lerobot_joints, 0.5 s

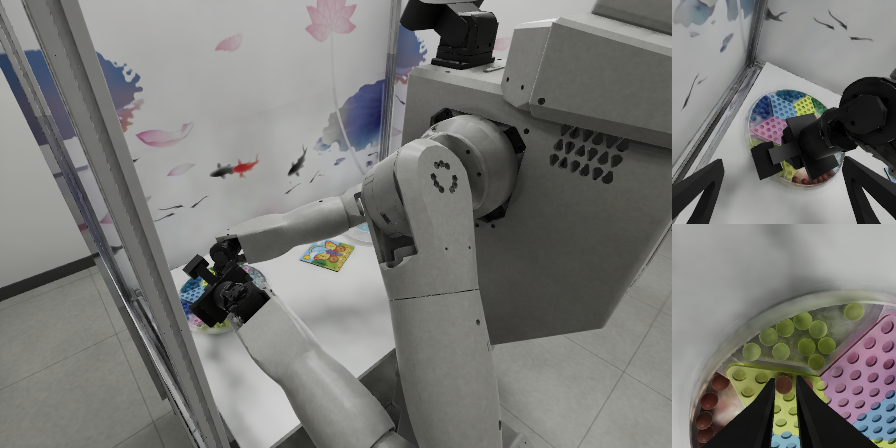R joints -49 15 80 50 34 -24 69, 490 347 39, 4 14 -99, 77 63 12, 16. L joints -42 22 25 -135 59 31 -17, 386 403 230, 89 4 -46, 21 -92 34, 89. Camera -262 582 830, 63 -54 -56, -65 -76 0
{"right_j1.pos": -48.7, "right_j2.pos": 14.7, "right_j3.pos": 79.9, "right_j4.pos": 49.9, "right_j5.pos": 34.4, "right_j6.pos": -23.6, "right_j7.pos": 69.3, "right_grip.pos": 18, "left_j1.pos": -42.2, "left_j2.pos": 21.6, "left_j3.pos": 24.7, "left_j4.pos": -135.1, "left_j5.pos": 59.3, "left_j6.pos": 31.4, "left_j7.pos": -16.9, "left_grip.pos": 98}

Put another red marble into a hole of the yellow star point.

{"right_j1.pos": -52.4, "right_j2.pos": 10.0, "right_j3.pos": 83.9, "right_j4.pos": 56.4, "right_j5.pos": 31.9, "right_j6.pos": -16.0, "right_j7.pos": 71.0, "right_grip.pos": 21, "left_j1.pos": -42.2, "left_j2.pos": 21.5, "left_j3.pos": 24.8, "left_j4.pos": -135.1, "left_j5.pos": 59.2, "left_j6.pos": 31.3, "left_j7.pos": -17.0, "left_grip.pos": 100}
